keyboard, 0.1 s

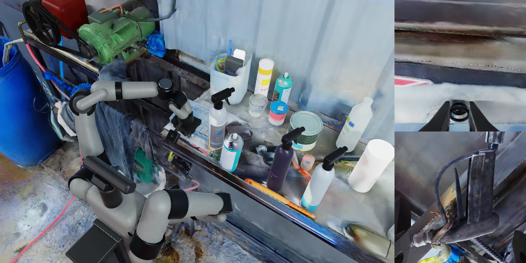R -114 1327 818, 41 19 89, -67 72 16, 75. L -36 1037 893, 5 100 8, -84 0 54, 13. Camera 1053, 0 75 66, 100 0 0

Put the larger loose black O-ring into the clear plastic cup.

L> a1 r19 w2 x6
